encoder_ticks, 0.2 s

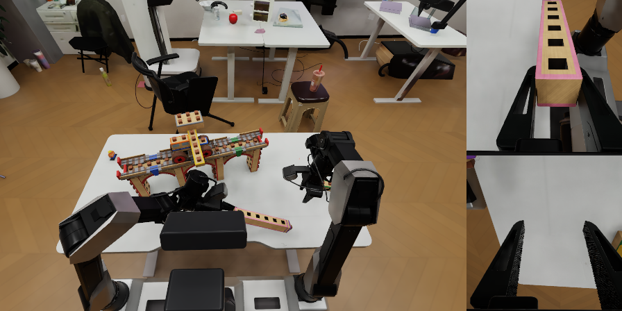R joints -3 110 -98 85 6 -87, 260 -325 143, -11 15 -98, 99 -11 -13, 52. L joints -51 110 -59 -20 -41 8, 187 -89 152, -11 -92 -37, -97 2 23, 31. Camera -86 -54 804, 62 -4 -78, -4 -100 1
2015,3305,933,3011,2111,1064,52,1470,3304,1382,1824,1586,2137,31

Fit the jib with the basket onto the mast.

1965,3343,867,3015,2076,1032,52,1470,3304,1382,1824,1586,2137,0
